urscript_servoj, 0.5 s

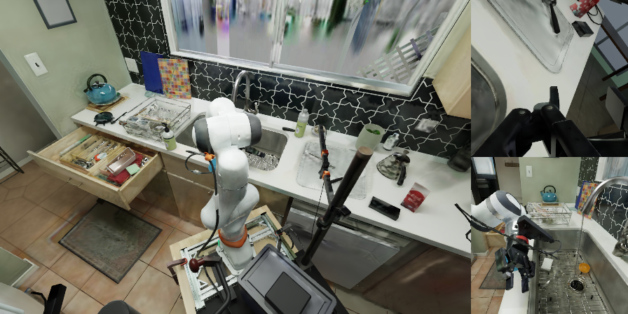R joints 10 -5 -24 -142 -57 85 -83, 249 -302 374, -63 -71 -31, -66 29 69, 50. Camera -439 200 1169, 65 -32 -69, -44 -90 1
servoj([0.1791, -0.0837, -0.4155, -2.4762, -0.9866, 1.4895, -1.4554])
rq_move(111)

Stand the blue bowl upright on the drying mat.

servoj([0.4929, -0.1842, -0.0697, -2.7674, -0.9155, 1.3633, -1.5972])
rq_move(54)
